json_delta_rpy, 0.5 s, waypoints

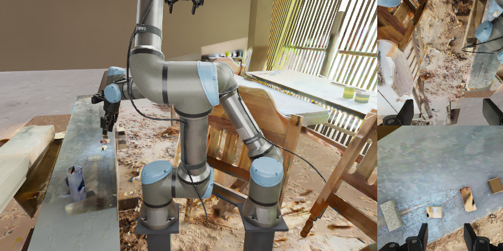R 384 484 653, 0 25 -97, 97 -24 -6, 51. L 293 107 1198, 59 18 -78, -25 97 4, 88. Camera -853 108 1151, 93 -2 -36, -3 -100 0

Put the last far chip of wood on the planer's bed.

{"right": {"position": {"x": 27.7, "y": -31.0, "z": 73.7}, "rotation": {"roll": 0.3, "pitch": 0.0, "yaw": 0.0}}, "left": {"position": {"x": 0.1, "y": 0.0, "z": -0.1}, "rotation": {"roll": 0.0, "pitch": 0.1, "yaw": 0.0}}}
